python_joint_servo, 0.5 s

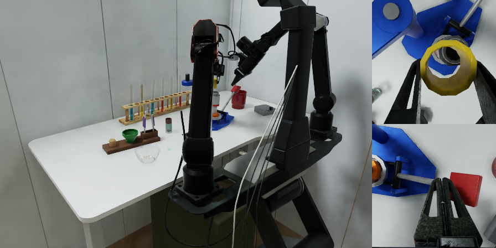R joints 18 101 -59 9 -1 -3, 381 -208 168, 54 19 -82, 33 -94 0, 0. L joints -46 128 -120 44 2 3, 363 -49 207, 37 -42 -83, -75 -67 0, 46. Camera -496 756 501, 73 -57 -39, -61 -79 0
right.servo_j([0.309, 1.756, -1.038, 0.156, -0.010, -0.051])
right.gripper.move(0.000)
left.servo_j([-0.811, 2.241, -2.101, 0.767, 0.026, 0.053])
left.gripper.move(0.046)

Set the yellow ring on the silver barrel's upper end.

left.servo_j([-0.839, 2.288, -2.152, 0.770, 0.046, 0.031])
left.gripper.move(0.034)
